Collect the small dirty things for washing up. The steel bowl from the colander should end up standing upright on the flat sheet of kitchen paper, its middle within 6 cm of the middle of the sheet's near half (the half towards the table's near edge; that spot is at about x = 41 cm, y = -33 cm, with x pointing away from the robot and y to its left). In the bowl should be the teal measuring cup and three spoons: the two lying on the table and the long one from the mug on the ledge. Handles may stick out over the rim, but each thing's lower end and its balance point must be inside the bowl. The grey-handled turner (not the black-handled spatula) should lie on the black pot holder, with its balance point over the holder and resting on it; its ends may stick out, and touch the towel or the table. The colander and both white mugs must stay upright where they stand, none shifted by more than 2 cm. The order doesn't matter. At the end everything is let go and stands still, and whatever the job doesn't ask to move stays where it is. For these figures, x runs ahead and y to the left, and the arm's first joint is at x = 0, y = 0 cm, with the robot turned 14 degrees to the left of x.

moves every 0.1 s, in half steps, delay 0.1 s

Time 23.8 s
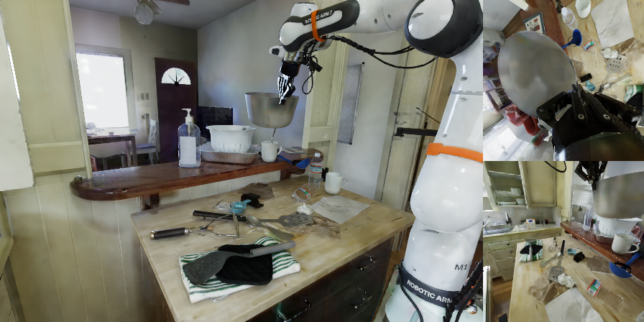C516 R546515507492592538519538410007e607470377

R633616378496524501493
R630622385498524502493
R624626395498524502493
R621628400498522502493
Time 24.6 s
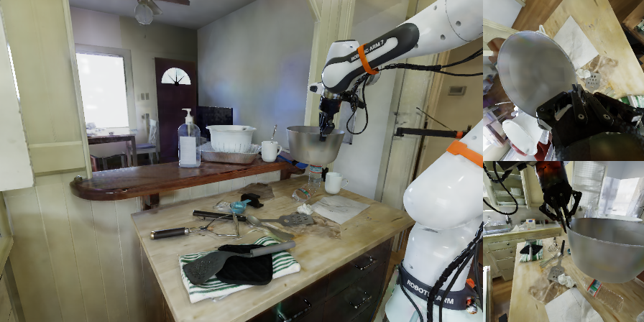C516 R585550485503595531493531405006e624471353

R610624413500522502494
R603626418500520502494
R585630427502512502494
R572634436502506502494
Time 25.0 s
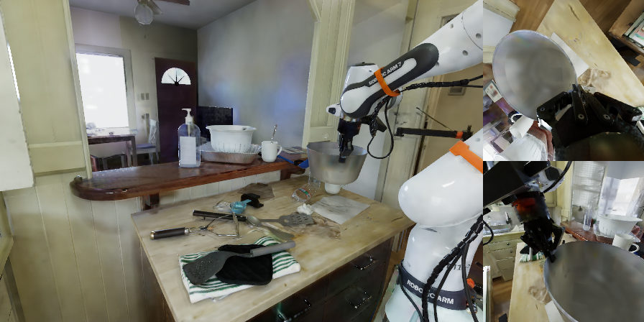C516 R602569476506596528482529406005e626472347

R552622447
R541612455
R523592469
R511578479
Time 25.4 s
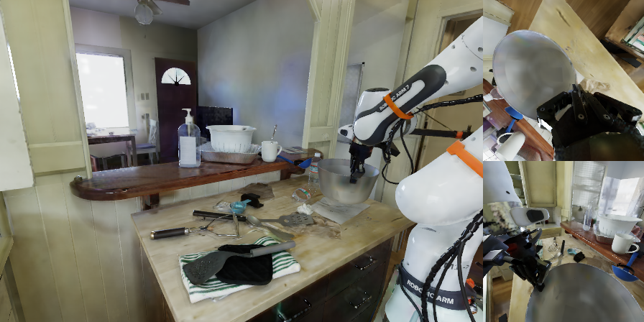C516 R610587470506596529480529406005e625472349

R502558484
R500546488
R500534488
R500526488
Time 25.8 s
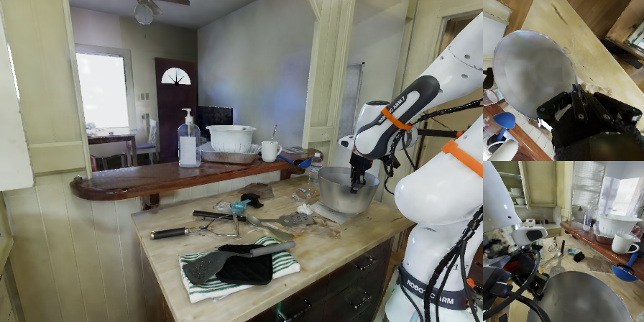C516 R610593470506596528481529406005e623470354

R500516488
R500510486
R500504486502498500540
R500502486502498500540
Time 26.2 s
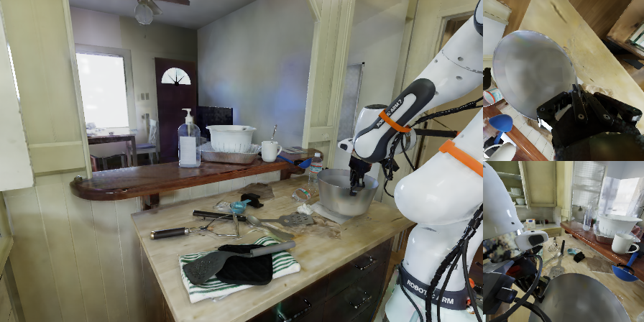C516 R610595470506596528481529406007e622470356

R500502486502498500540
R503506480500500500534
R501506480500500500525
R499506482500500502515
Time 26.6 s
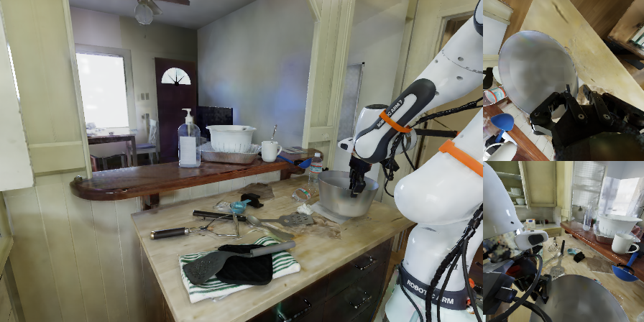C516 R611595470506595529481530406044e622470355

R496504485500500502506
R497500490
R499500496
hold
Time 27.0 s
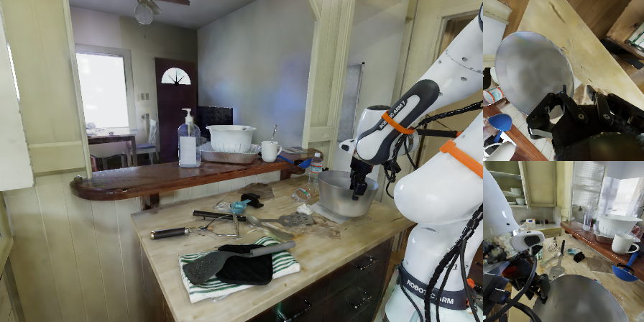C516 R610595468505595529481530407050e623470354

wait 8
R501484496
R499468492
R486430486
R473396480500502502500
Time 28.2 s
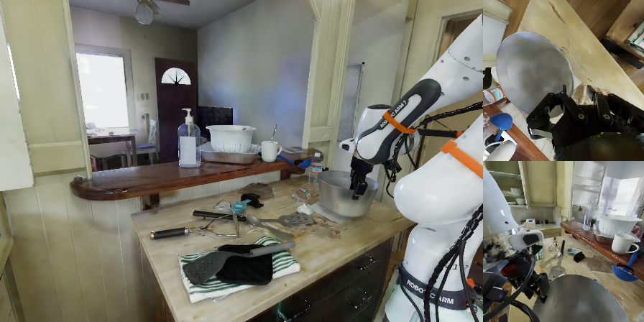C516 R610593468506595529481530406050e624471350

R423398503498510512500
R377416525497518520500
R342452544494522525508
R330482560490524525508
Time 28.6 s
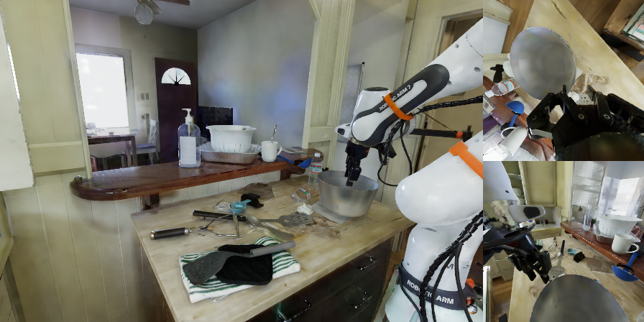C516 R597579470500595531473530409051e626472347

R328512570486526524509
R331530581486526524500
R332550587489528523506
R334564589489528523500
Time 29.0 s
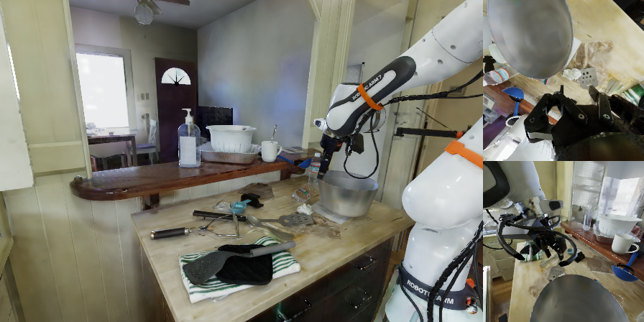C516 R573580478490596527458521412061e620470361

R334572589491528523507
R333574591491528523500
R333576591493526521505
R334574589493526521500
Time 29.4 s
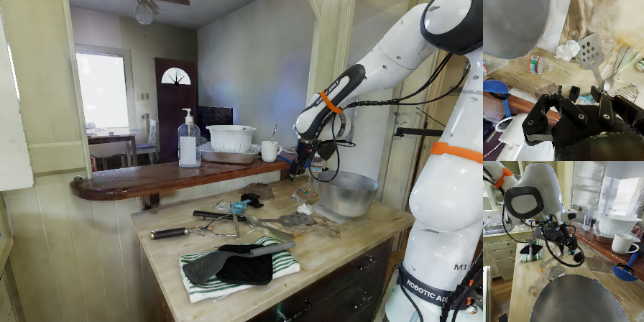C516 R547590490480595525443510418069e603471382

R342570584493524519505
R351566578495522520500
R384552564496518516500
R410540550496514512500
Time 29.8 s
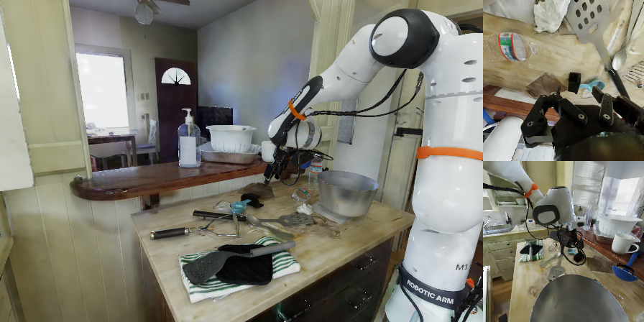C516 R529597498474593525435503424073e590476393

R445524534499510506500
R465512521499506504500
R478506511
R481502503
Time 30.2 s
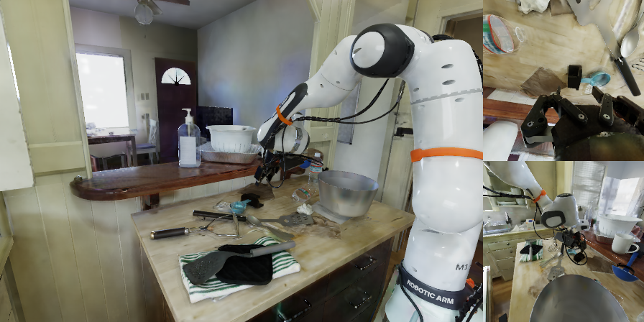C516 R524600503474593526432501426073e585479398

R484502502
R484504500
R486506498
R488506498
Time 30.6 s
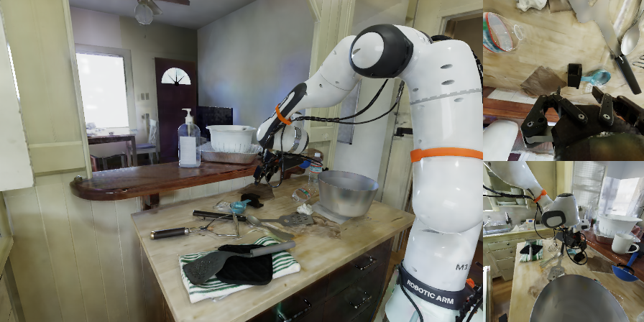C516 R523600503473593526432500427073e584480399

R492504499
hold
hold
hold
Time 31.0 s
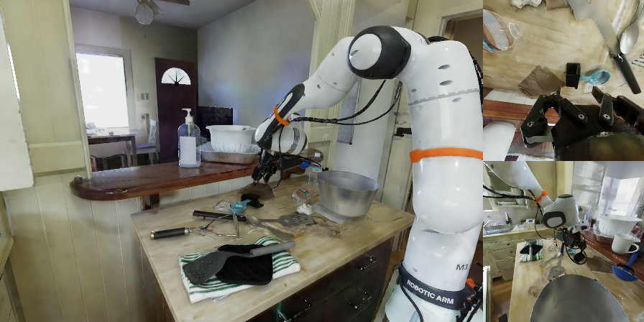C516 R522601503473593525432500427073e583480399

hold
R504498501
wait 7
R495514503
R489530508500498500500
R479558519
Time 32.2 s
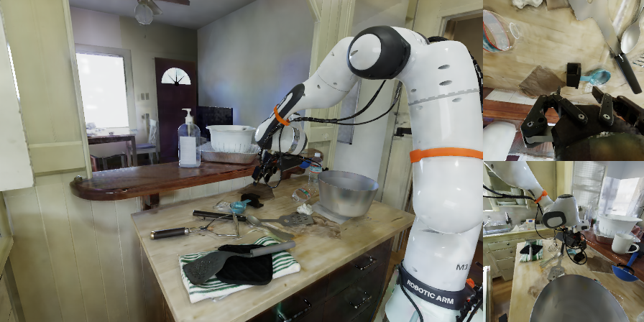C516 R522601503473593525431500427073e582481400

R469584530500494500500
R469590532502494500500
R473586534
R479568531
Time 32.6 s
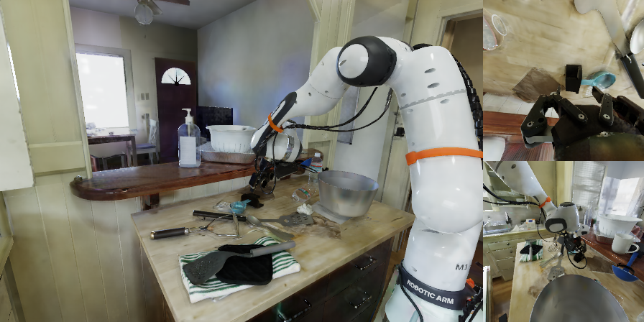C516 R519612505473593525432500427073e578485405

R482550528
R485534522
R488522516
R492514513
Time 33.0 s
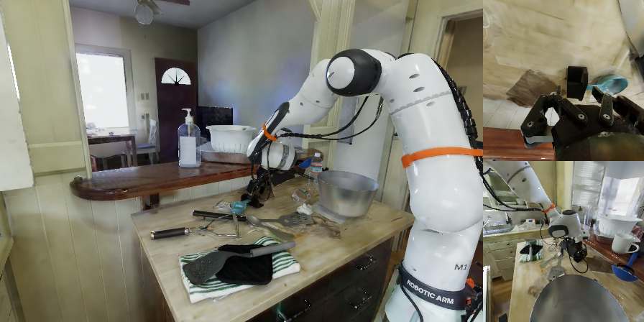C516 R517618507473593525432500427073e575490409

R495510509
R497508508500496502460
R497506506500496502460
R497506506500496500460
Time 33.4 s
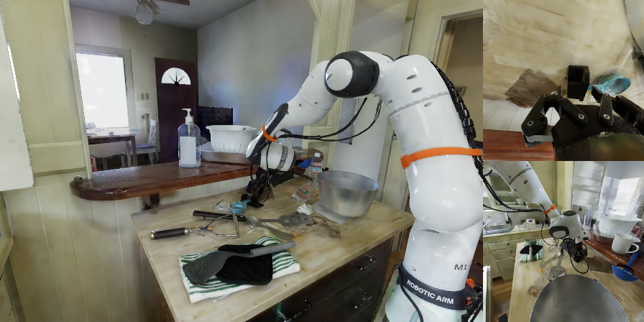C516 R517618508473593525432500427060e575491410

R497508504500496500460
R497508504500496500460
R498508502500498500460
R500508500500500500460
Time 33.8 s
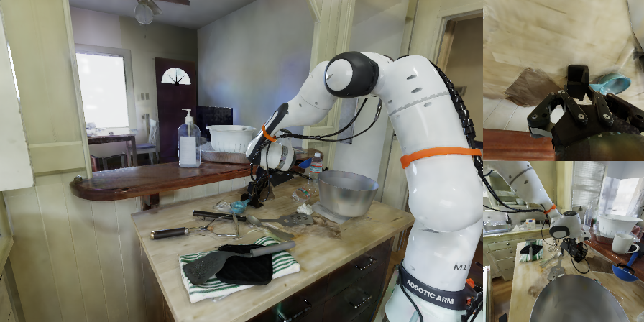C516 R516618508472593525433500426046e575491411

R500506500500500500460
R500508500
R500506498
R500506498
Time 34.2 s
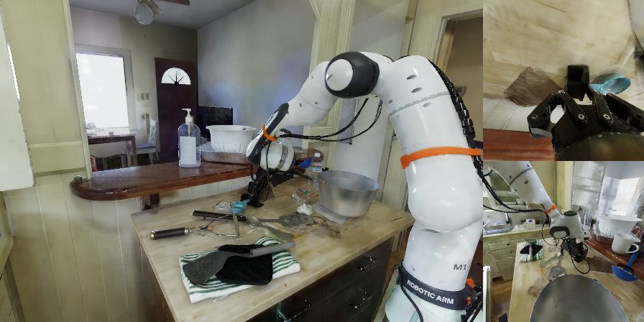C516 R516618509472593525433500425046e576490410

R500506498
R503494496
R505480493
R518450484
R532422476
R553382465
R572350450
R578342438
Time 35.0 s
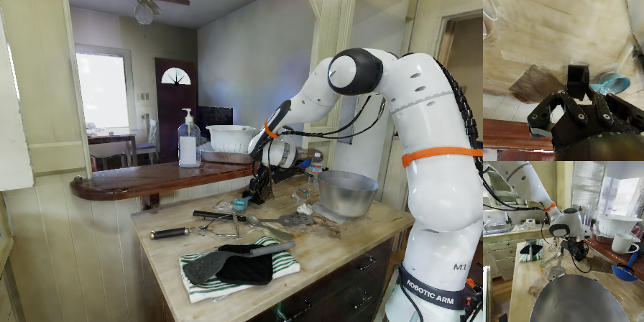C516 R521608509472592527434502425046e580485405

R577350430
R564382432494502499490
R552412437494502499490
R536444449494502499490
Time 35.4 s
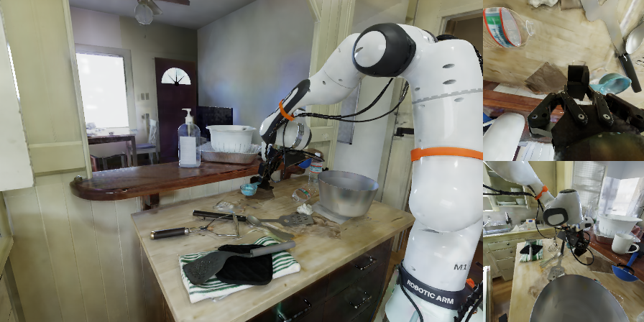C516 R528594505471592527434501425046e588478398

R524464459
R517476466
R514478472
R514476474
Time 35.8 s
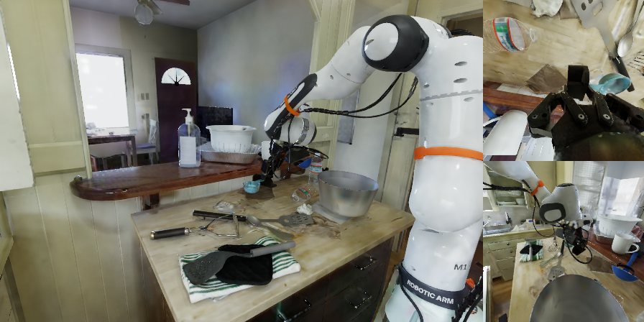C516 R529592503472592525434501425046e591476394

R511474477
R508476483
R506484489
R503492496
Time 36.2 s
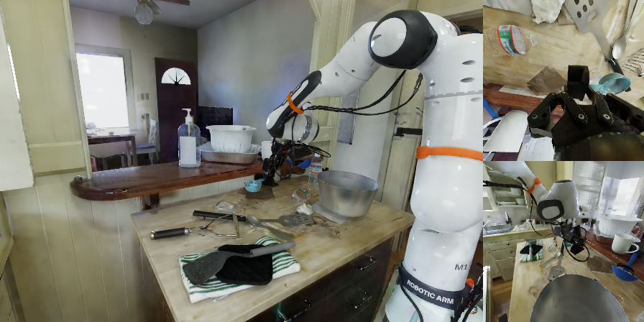C516 R531589500472593525434500425046e592474392

hold
R497506504
R497506506
R497506506
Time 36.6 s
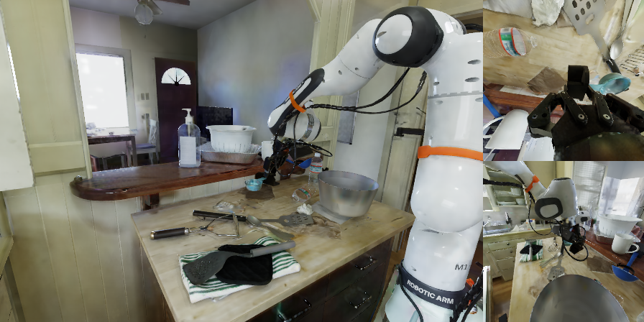C516 R531589499472593524433500425046e593474391

R497504508
R497504508
R497504508
R497504508
R497502508
R495500507
R495498507
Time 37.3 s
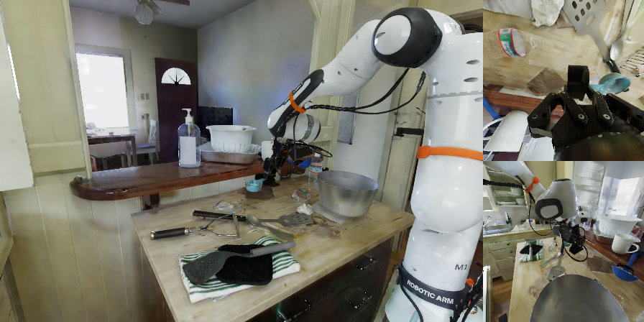C516 R531589499472593524433500425046e593474391

R497498506
R497498504
hold
hold
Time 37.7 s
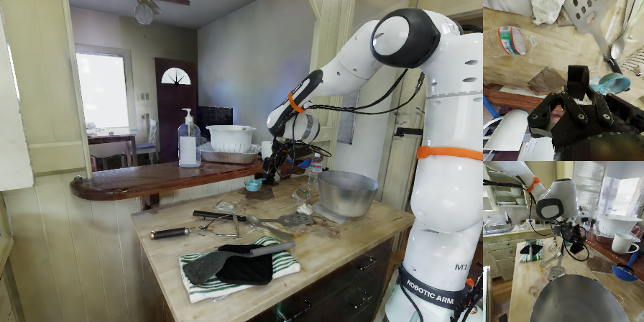C516 R531589500472593525433500425046e593474392

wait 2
R516492500500504500490
R531484498500508498490
R569464498499518496490
R602446494497526493490
R638428483495532493490
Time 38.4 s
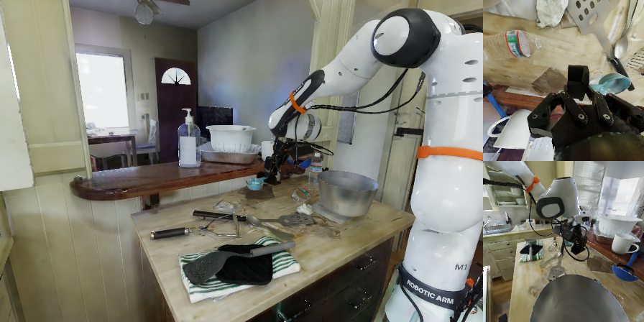C516 R536587503476593528428502430046e595473390

R660418472491536495490
R675418462491540495490
R680424459491542495490
R682440457491542493490
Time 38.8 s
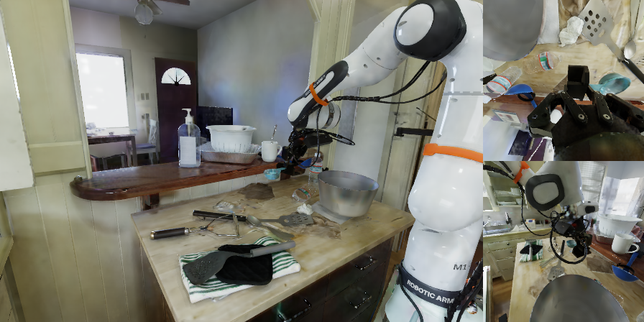C516 R561575504486595529416505446046e605470383

R680454457489542492490
R680470459489542492490
R679480463491542493490
R679490465491540493490
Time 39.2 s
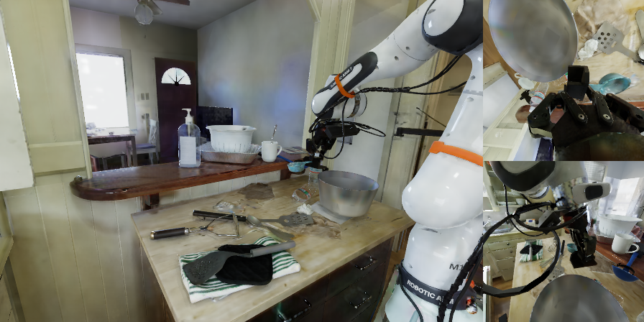C516 R588569503497596528407507465046e613469375

R677494467491540493490
R671508466491542493490
R664520469491544491490
R623560471493532495490
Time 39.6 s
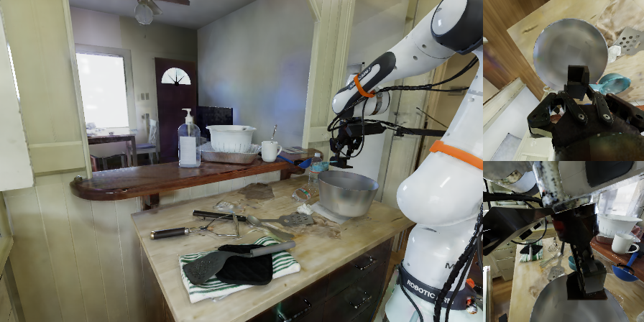C516 R616569501507596525402511486046e616469373

R584598476492518497490
R541630482494508499490
R518648488
R505642493
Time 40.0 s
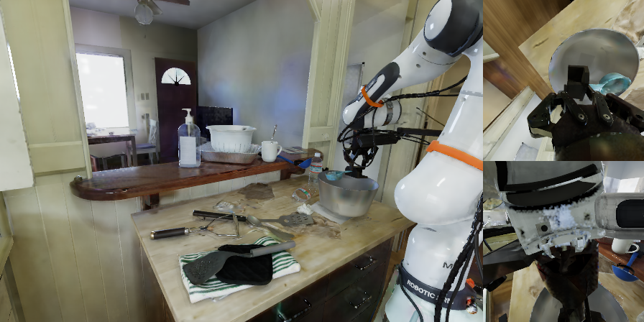C516 R626584499511597522401513493046e615470378

R503630494
R503604496
R505582497
R505558495
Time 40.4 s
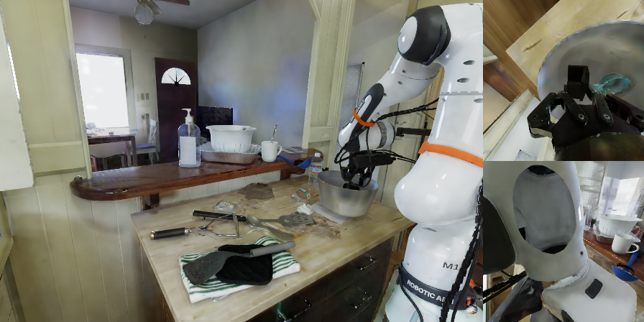C516 R626603499512597521401513494046e610472390

R503542494
R501528492
R499520492
R497512490
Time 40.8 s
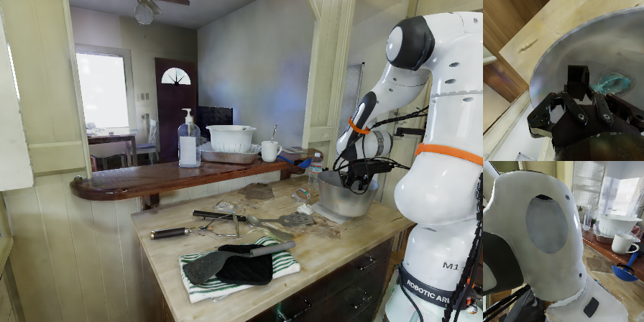C516 R626607499512597521401514495046e608474395

R497506490
R497504490501498504518
R497502490501498504518
R497502490499498504518
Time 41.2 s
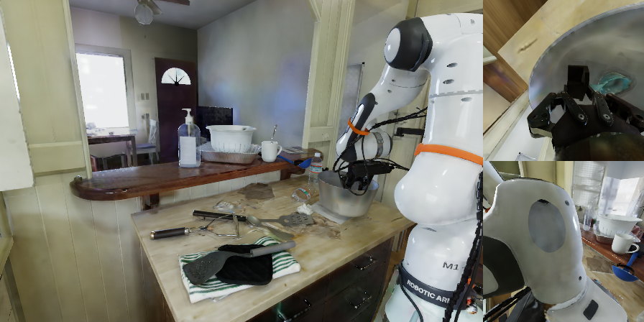C516 R626608500512597522401514495046e608474395

R498502488499498504518
R497502490500498502509
R497500490
R499498492
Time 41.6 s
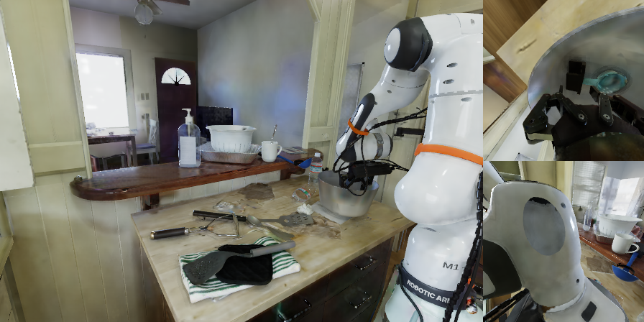C516 R626608499511597522401513494064e608474395

R499496496
R498494498
R500496498
R500496498
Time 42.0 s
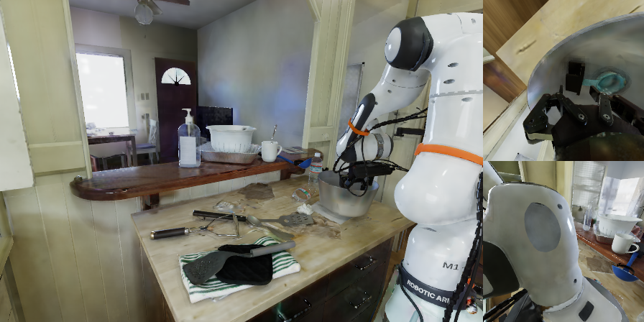C516 R626608498511597522401513494064e608474395

hold
hold
hold
hold
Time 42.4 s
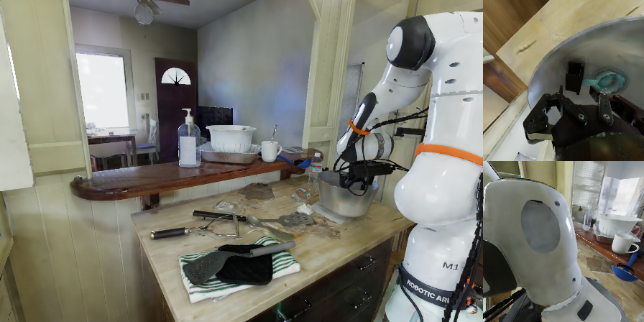C516 R626608498511597522401512494064e609473393

hold
R500484500
R498468500
R494426501
R490388499
R488348502
R484324502
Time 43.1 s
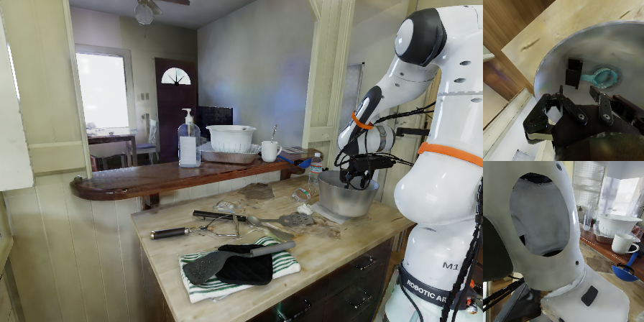C516 R625596499510597522401512492064e612471386

R456330522504506503500
R434346541507508505500
R403386569513512510500
R384420592514514512500
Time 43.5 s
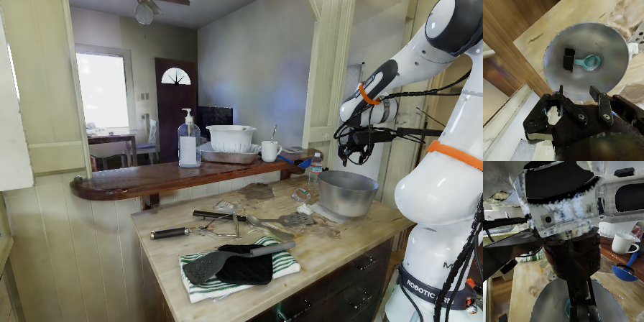C516 R617570503507596528401509493064e615469375

R371444609514516514500
R366456618516516514500
R366460630518516515494
R365460636518516515494
